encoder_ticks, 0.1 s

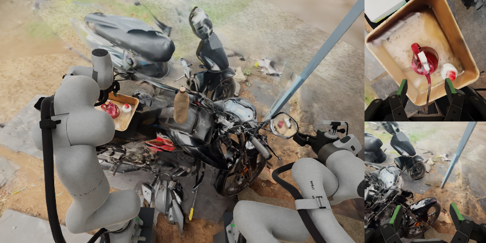R joints -9 -70 -37 -173 -4 159 -38, 354 -495 1199, 85 0 -53, 3 -100 4, 91. L joints 19 18 -6 -106 14 127 -42, 619 474 1013, 2 16 -99, 75 -65 -9, 75. Camera -120 23 1950, 54 2 -84, 6 -100 2
1951,1256,1622,81,2004,3853,1618,91,2265,2254,1976,841,2202,3488,1574,75

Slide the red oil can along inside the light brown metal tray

1951,1256,1622,81,2004,3853,1618,91,2268,2284,1982,817,2211,3549,1573,75
